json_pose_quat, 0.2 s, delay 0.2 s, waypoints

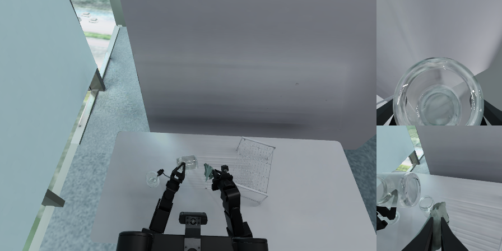R 386 -109 359, 84 36 -41, 32 -93 -16, 8. L 441 55 313, 83 -40 38, -45 -9 89, 74. Camera -83 21 1432, 57 1 -82, 4 -100 1
{"right": {"position": [0.386, -0.109, 0.359], "rotation": [0.155, -0.835, -0.095, -0.519], "gripper": 0.008}, "left": {"position": [0.441, 0.055, 0.313], "rotation": [0.635, 0.506, 0.228, 0.537], "gripper": 0.074}}

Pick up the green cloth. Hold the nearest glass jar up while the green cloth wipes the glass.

{"right": {"position": [0.384, -0.054, 0.359], "rotation": [0.175, -0.836, -0.107, -0.509], "gripper": 0.000}, "left": {"position": [0.441, 0.054, 0.314], "rotation": [0.638, 0.503, 0.231, 0.536], "gripper": 0.045}}
